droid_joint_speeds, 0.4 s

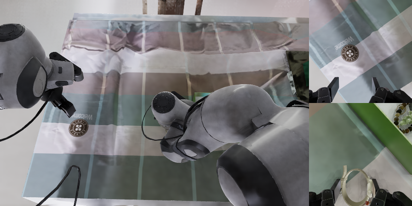R joints 33 23 -6 -135 -33 161 98, 468 -77 21, 19 -15 -97, -64 -77 0, 59. L joints 6 -19 -6 -144 -2 125 36, 426 308 256, 0 0 -100, -58 -82 0, 63. Camera 69 -7 964, 48 1 -88, 3 -100 0

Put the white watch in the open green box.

[0.01, 0.01, -0.01, 0.01, 0.00, 0.00, 0.01, 0.83, 0.00, 0.00, 0.00, 0.00, 0.00, 0.00, 0.00, 0.30]
